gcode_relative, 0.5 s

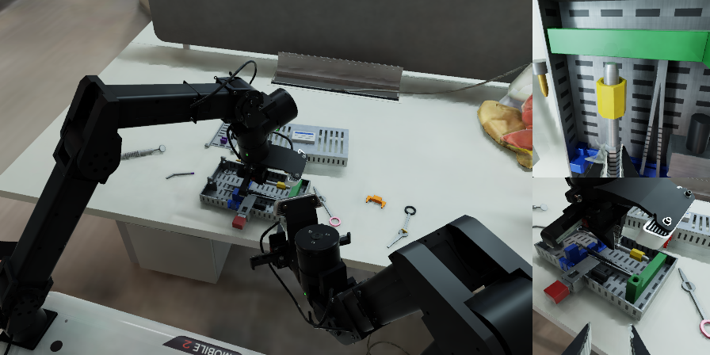R 273 -72 79, 80 51 -33, 54 -84 1, 25. L 413 26 41, 24 -4 -97, -97 4 -24, 9. Camera -213 -181 690, 68 21 -70, 30 -95 0

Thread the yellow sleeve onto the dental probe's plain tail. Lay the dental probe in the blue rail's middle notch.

T1 G91 G1 X-0.9 Y0.3 Z-2.1 A-0.3 B0.2 C0.3 S25.8
T2 G91 G1 X-0.2 Y-0.1 Z-0.2 A0.0 B0.0 C0.0 S0.0
